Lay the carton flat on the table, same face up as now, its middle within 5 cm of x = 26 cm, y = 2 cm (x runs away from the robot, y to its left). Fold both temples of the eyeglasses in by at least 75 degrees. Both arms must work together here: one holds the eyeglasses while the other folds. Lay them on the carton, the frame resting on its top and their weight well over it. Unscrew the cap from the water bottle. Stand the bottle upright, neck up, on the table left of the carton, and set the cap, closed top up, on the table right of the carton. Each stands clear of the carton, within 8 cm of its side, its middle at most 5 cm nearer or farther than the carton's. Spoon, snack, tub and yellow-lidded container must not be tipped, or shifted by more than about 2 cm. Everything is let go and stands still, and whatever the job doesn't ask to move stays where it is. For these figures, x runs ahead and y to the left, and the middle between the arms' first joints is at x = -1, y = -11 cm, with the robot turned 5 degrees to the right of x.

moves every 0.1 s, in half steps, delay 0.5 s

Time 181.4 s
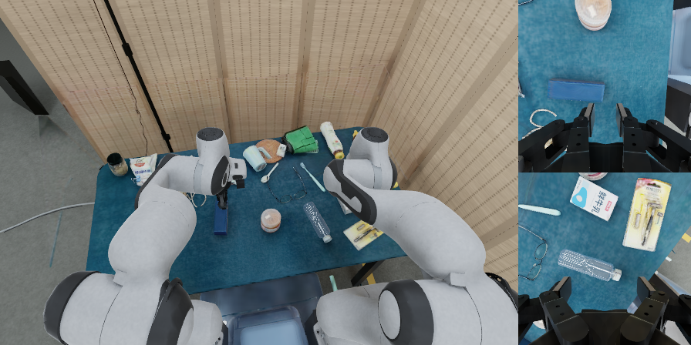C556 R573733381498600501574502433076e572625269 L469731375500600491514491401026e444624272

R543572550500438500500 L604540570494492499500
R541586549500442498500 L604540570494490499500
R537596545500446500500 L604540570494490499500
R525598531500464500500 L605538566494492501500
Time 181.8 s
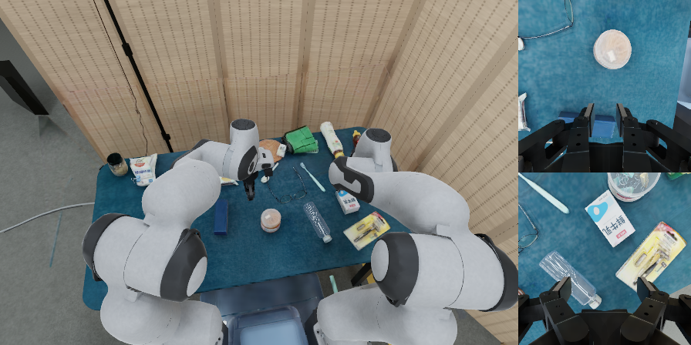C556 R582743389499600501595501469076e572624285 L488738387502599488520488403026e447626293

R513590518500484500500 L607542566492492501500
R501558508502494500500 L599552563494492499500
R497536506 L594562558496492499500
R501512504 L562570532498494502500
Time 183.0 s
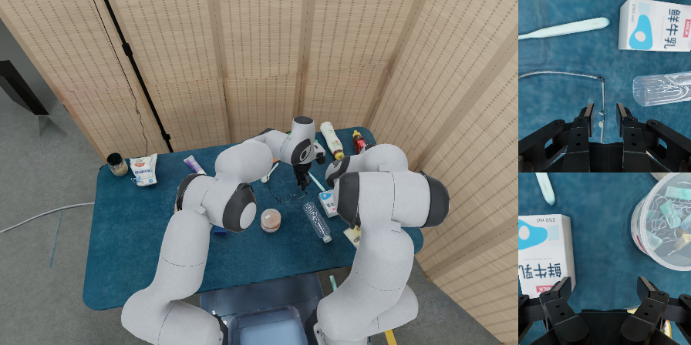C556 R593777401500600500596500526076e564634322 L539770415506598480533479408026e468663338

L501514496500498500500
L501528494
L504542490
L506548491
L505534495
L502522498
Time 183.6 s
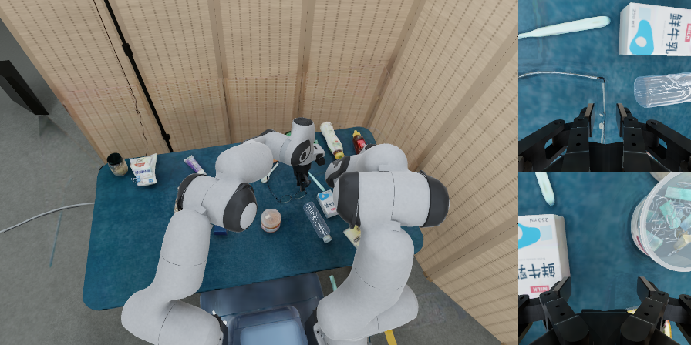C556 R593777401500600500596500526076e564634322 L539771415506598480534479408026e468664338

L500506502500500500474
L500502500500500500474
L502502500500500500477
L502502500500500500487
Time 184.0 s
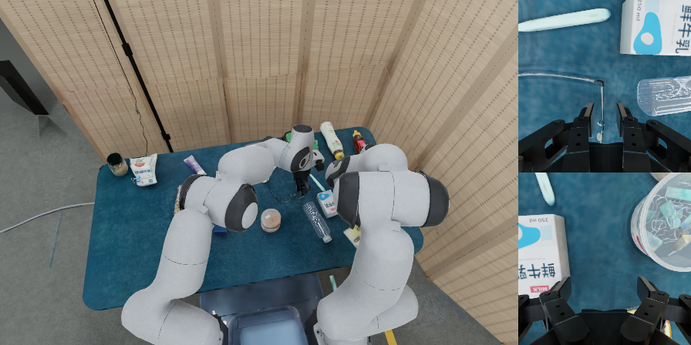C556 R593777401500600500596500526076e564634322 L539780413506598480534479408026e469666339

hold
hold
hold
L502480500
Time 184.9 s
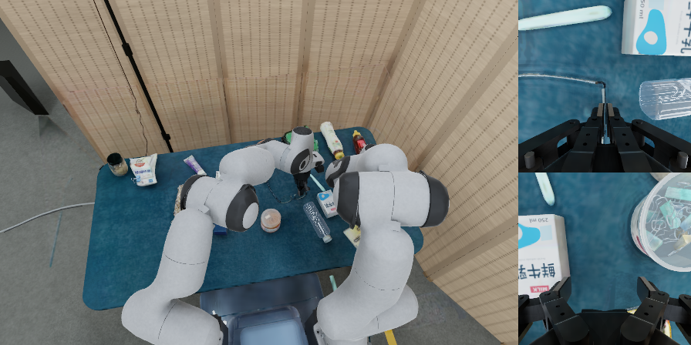C556 R593777401500600500596500526076e564634322 L539780413506598480534480408004e469665339

R415482496 L412440478482478471497
R434488497498496500500 L391452472480474464497
R466514495 L378466466478468460497
R481534495 L380474464478468460497
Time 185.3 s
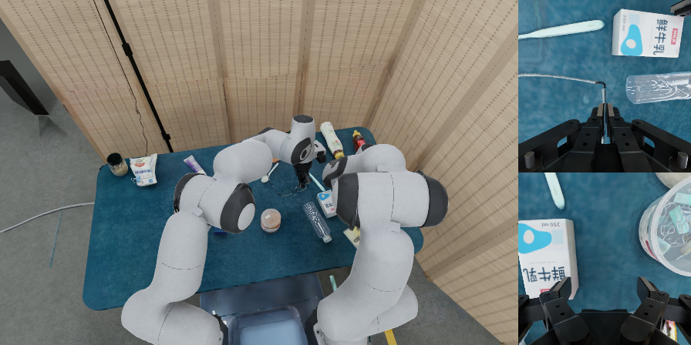C556 R585776402500600501596500528076e563633321 L538759413509598480536478409004e464657334

R494550499 L386476467478468460497
R498556502 L384474467479468458497
R500540502 L382470468480468458497
R502526500 L380472468480468460497
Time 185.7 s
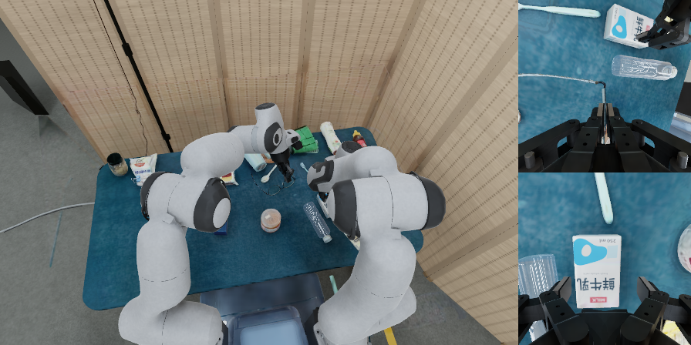C556 R571774402500600499595501532076e559633319 L516748409535589471546456423004e450645328

R500506500502500500460 L384472469478468460497
R500500500502500500460 L385470473479468458497
R500498500500500500460 L381472472479466458497
R498498498500500500460 L381472474478466460497
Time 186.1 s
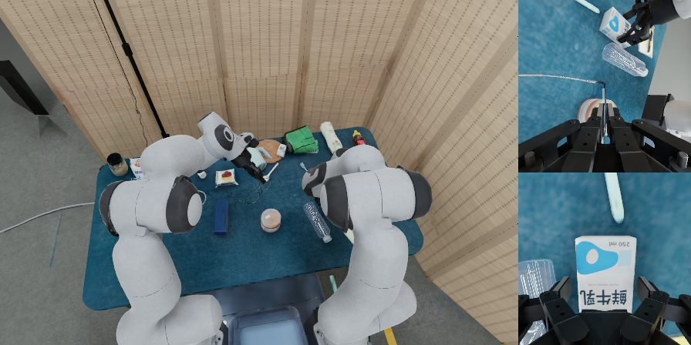C556 R570785401500600499595500531076e558636325 L491743403566569471546432443004e435638321

R498500498500500500460 L383472475480468460497
R498500498500500500460 L383470475480468460497
R498500498500500500460 L386472477480468460497
L390474478482470463497
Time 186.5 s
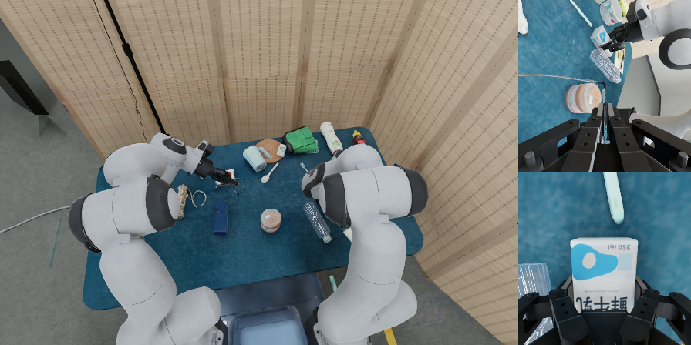C556 R570785402500600500595500531060e557637327 L466738397589542481535412467004e423637317

L412478483485476469497
L427480488488480476497
L456484495492488485497
L472488497496492489497
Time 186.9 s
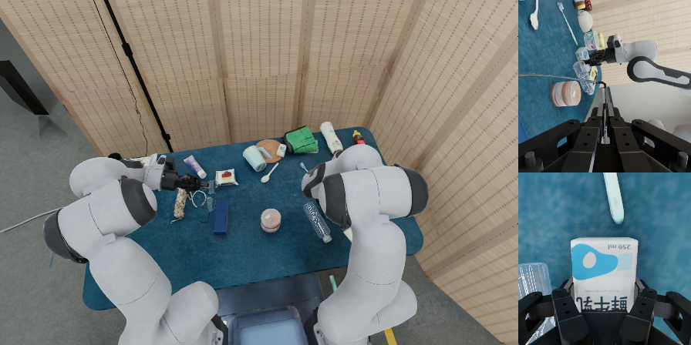C556 R570785402500600500595500531059e557637327 L440733392599514500514402488004e411640315

L490492500
L498494502
L500496500
L500496500
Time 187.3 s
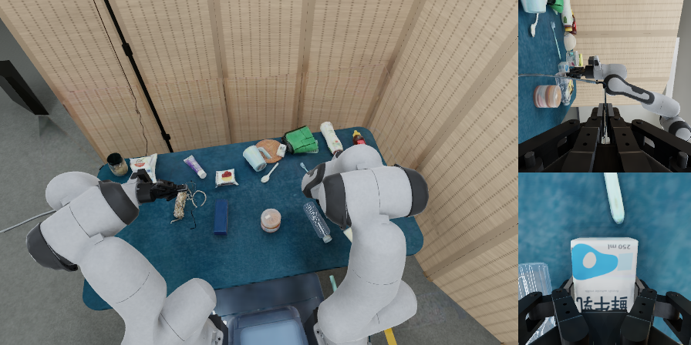C556 R570785401500600500595500531059e557637327 L424730389599497515497400499004e403644314

L500496500
L500496500
hold
hold
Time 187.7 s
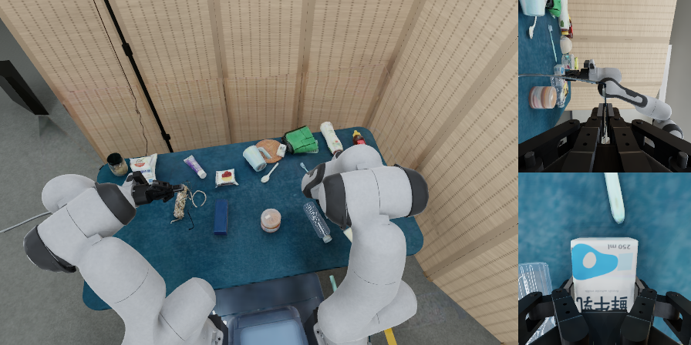C556 R570785401500600500595500531059e558636325 L423729389599495516495400500004e402644313

R500478500
R502456500
R500404502
R500372502
R474380488500502500490
R453406478500504498490
R417454462500506498490
R398474453502508498490
R385492445502510500490
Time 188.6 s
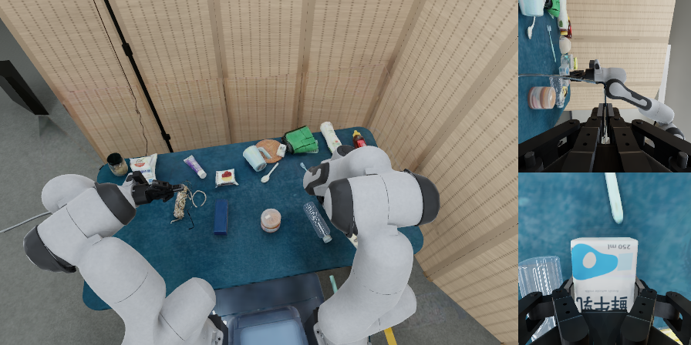C556 R569770401500600500595500531059e560631315 L423729389599494516494400499004e402644313

R385498447502510498490
R382500450502510500490
R382498450504510501490
R383498448504510501490
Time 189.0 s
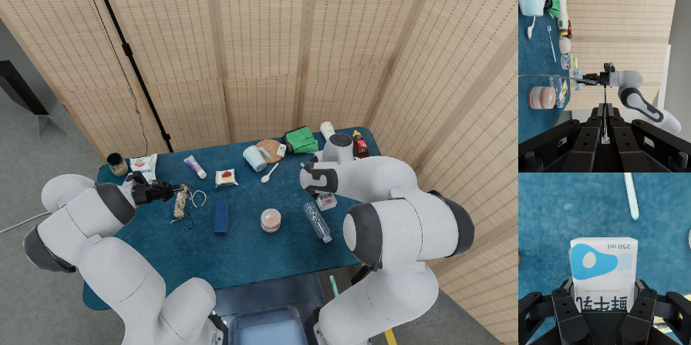C556 R553757393500600499596501528059e564625300 L423729389599494516494400499004e402644313

R381498446502510500490
R379500448502510502490
R378498452502510502490
R378500452502510500490
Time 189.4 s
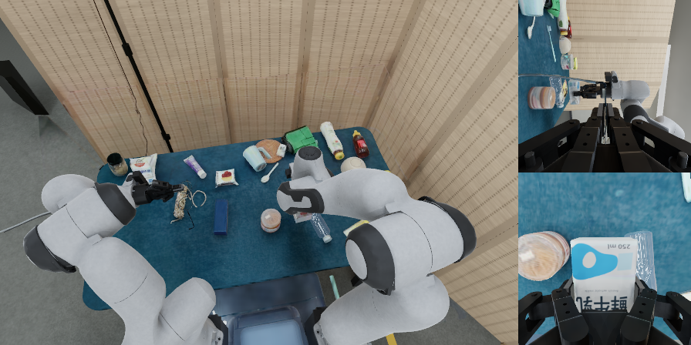C556 R529758380500600499598500521059e562624294 L423729389599494516494400499004e402644313

R376500451502510500490
R375500449500510502490
R376500451500510502490
R382510454500510500490
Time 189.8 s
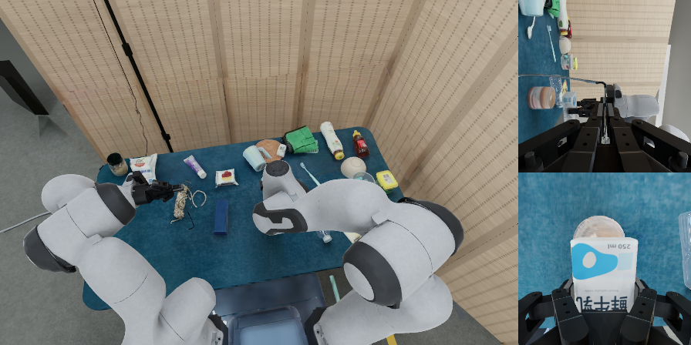C556 R504758367500600500599500514059e558624292 L423729389599494516494400499004e402644313

R387520457502510500490
R423544473502506500490
R453556492
R485550508
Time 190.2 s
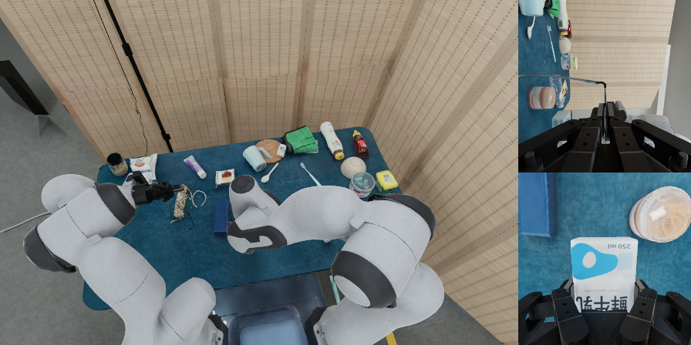C556 R479759355500600499600500507059e550626294 L423729389599494516494400499003e402644313

R490534511
R494508509
R495498507
R495496507
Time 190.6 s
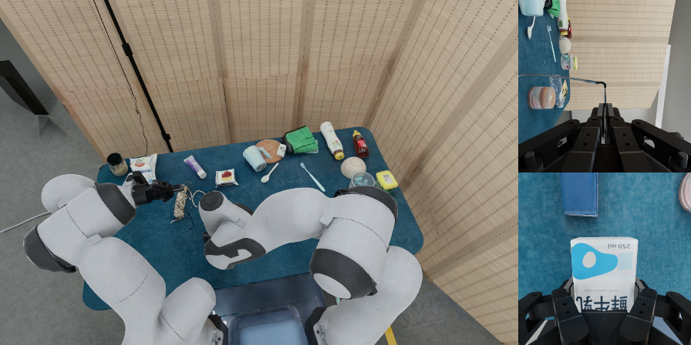C556 R463766347501600499600499503059e541629299 L423729389599494516494400499003e402644313

R495496507
R495496507
R495496507
R497496506
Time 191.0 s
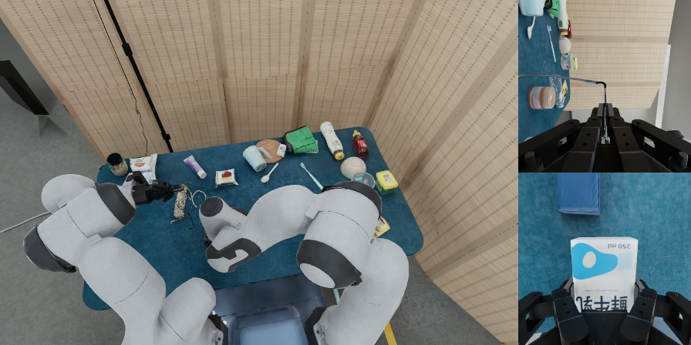C556 R463772347501600500600499503059e536631303 L423729389599494516494400499003e402644313

R497498504
hold
hold
hold
R500524500
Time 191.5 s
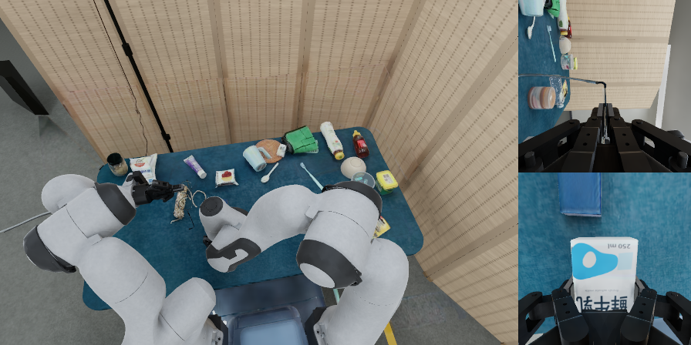C556 R462772348500600500600500503059e536631304 L423729389599494516494400499003e402644313

R500548500
R498564500
R498562502
R496538501
R498524502
R498508502500502500515
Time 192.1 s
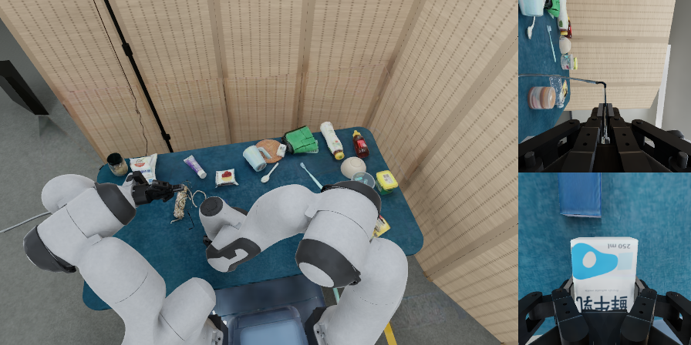C556 R462776348501600500600499503059e534633305 L423729389599494516494400499003e402644313

R498502502500502500515
R498502502500500500515
R498502498500500500510
R501504496
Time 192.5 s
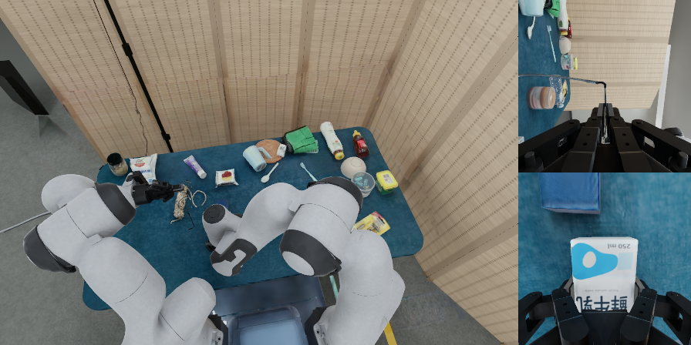C556 R462785348500600500600500503059e529637310 L423729389599494516494400499003e402644313

hold
hold
hold
hold
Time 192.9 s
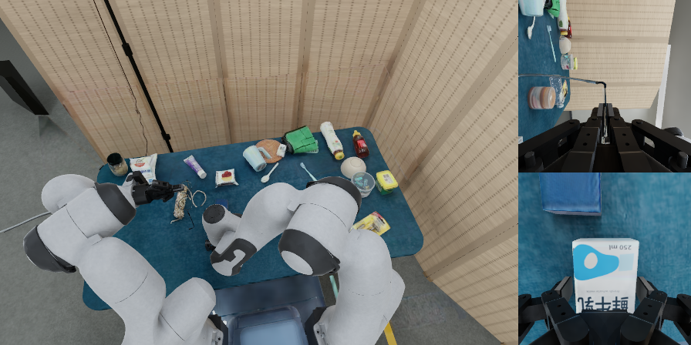C556 R462785348500600500600500502074e529637310 L423729389599494516494400499003e402644313

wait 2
R500478500
R500456500
R499418506499498504500
R500398510499498508500
R496406538496498524460
R489424555494496536460
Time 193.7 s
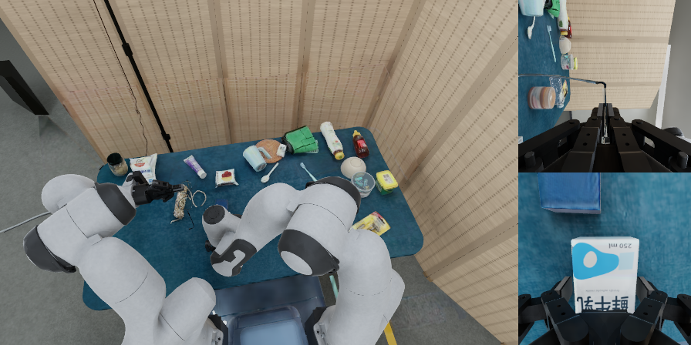C556 R462785348500600500600500501074e531636309 L423729389599494516494400499003e402644313

R484454570495494546460
R483468568495494546460
R475468565494494548460
R472466570494494548460
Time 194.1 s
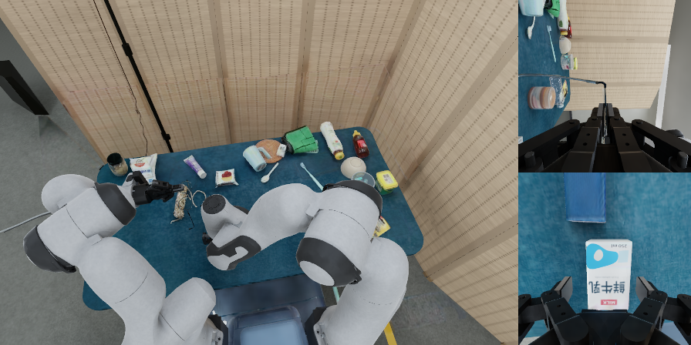C556 R460769350495600500600505502072e537631304 L423729389599494516494400499003e402644313

R470460582493494556469
R469456590494492562479
R465452602495492566489
R464452606495494568500
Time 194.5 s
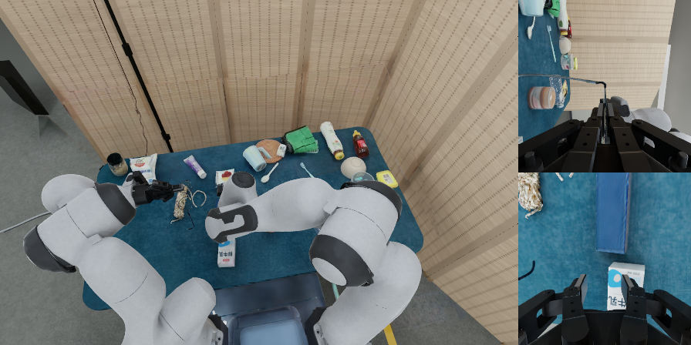C556 R457758366461592497592539504031e544630305 L423729389599494516494400499003e402644313

R448458597496494564500
R434464593496494560500
R413480573497494546499
R404490555498496538499
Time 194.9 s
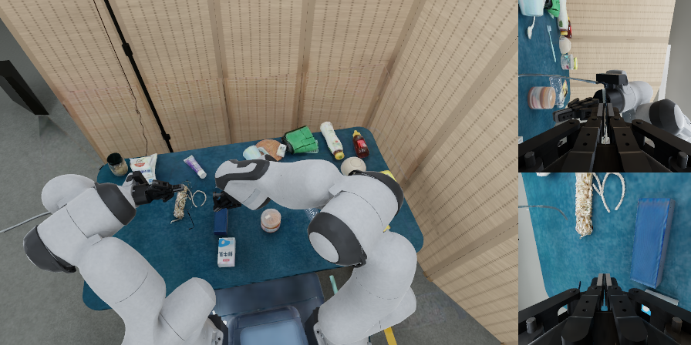C556 R452749385428568491568573505001e546634316 L423729389599494516494400499003e402644313

R407500523498498522499
R420504507500498512499
R455506480
R479504466
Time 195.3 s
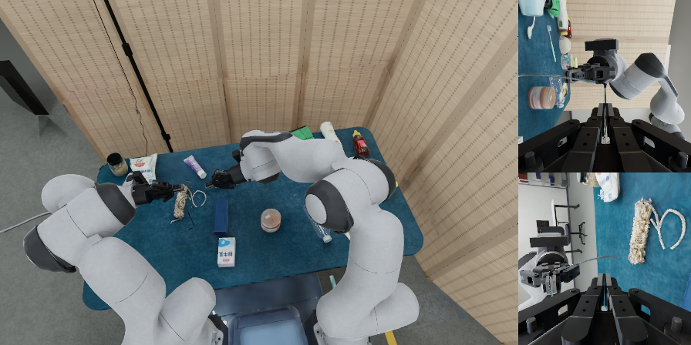C556 R442743402408537486536593504001e548643333 L423729389599494516494400499003e402644313

R511504445
R521496435
R523478437
R517466446
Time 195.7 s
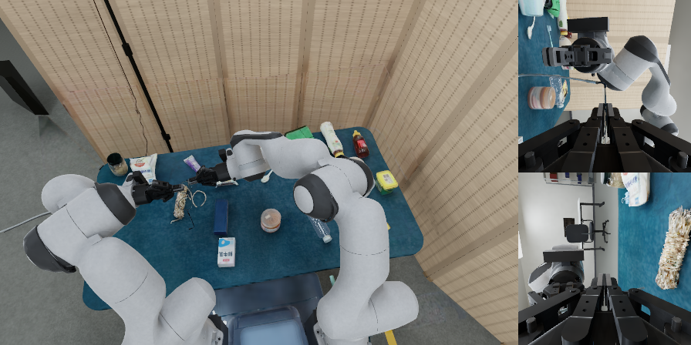C556 R425744405404523484523597503001e543655343 L423729389599494516494400499003e402644313

R508464463
R506470473
R504484488
R503492496
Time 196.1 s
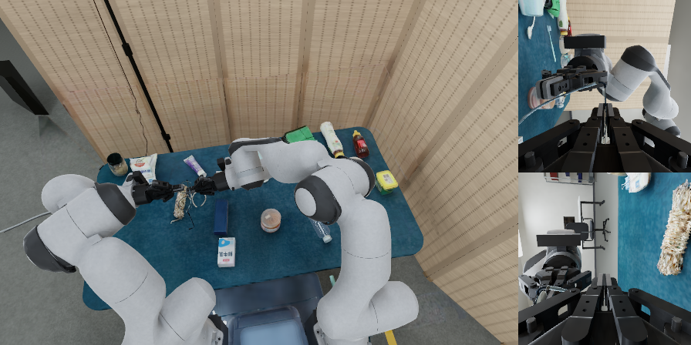C556 R427745393404523484523597503001e544650339 L423729389599494516494400499003e402644313

R500496500
R498496498
R498494500
R498494500
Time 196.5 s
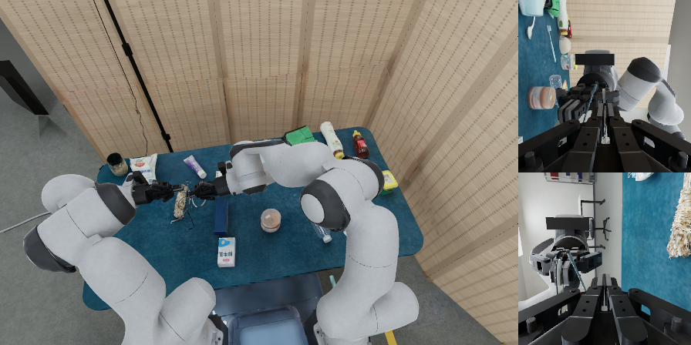C556 R428740387404523484523597503001e545645334 L423729389599494516494400499003e402644313

R500496502
hold
hold
hold
hold
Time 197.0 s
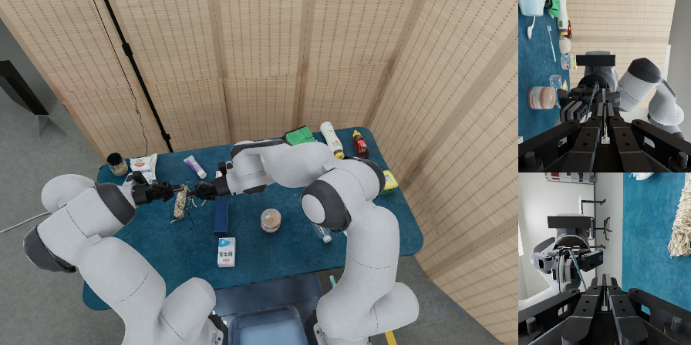C556 R428740387404523484522597503001e545644333 L423729389599494516494400499003e402644313

hold
R520502501
R542506505
R553508484
R547508463
R527508411
R518508379
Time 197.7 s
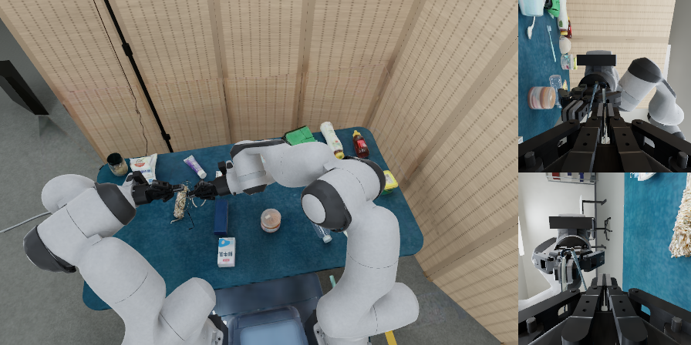C556 R428739387404522484522598503001e546644333 L423729389599494516494400499003e402644313

R516508375
R515506397
R487506441
R463514464
